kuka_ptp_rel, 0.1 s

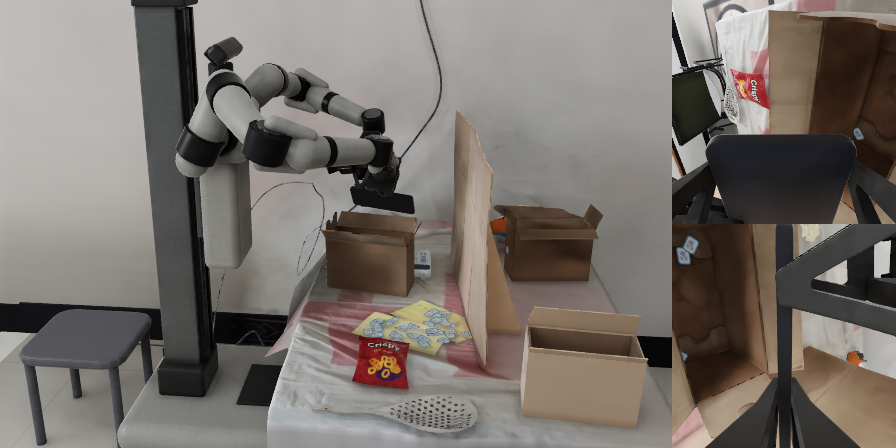R joints -63 52 -64 -112 -15 -32 -44, 380 25 264, 0 65 -76, 21 75 63, 7. L joints -41 74 -46 -124 -43 -56 -16, 323 71 242, -5 -76 -64, 8 64 -77, 81. Camera 450 -1750 826, -10 93 -34, 99 11 0

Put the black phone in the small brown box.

R: GRIP(0.0)
L: GRIP(90.0)
